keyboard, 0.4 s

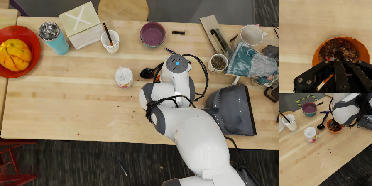R 121 1086 264, 1 100 0, -100 1 -1, 4. Camera 1130, 0 98 22, 100 0 0

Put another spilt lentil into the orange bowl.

> f1 x4
